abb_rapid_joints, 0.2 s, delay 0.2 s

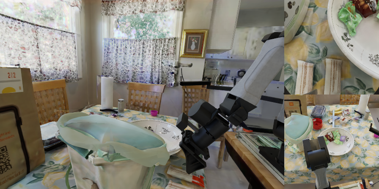R joints 4 96 30 9 8 12, 303 4 58, 56 -11 -82, -18 -98 0, 56. Camera 423 456 405, 14 -97 -22, -99 -16 5
MoveAbsJ [3.7,95.6,30.4,8.9,8.3,11.5], vmax, fine, tool0;
g_MoveTo 56.2;

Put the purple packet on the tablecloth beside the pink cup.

MoveAbsJ [3.8,94.7,31.2,7.5,8.4,11.6], vmax, fine, tool0;
g_MoveTo 55.6;
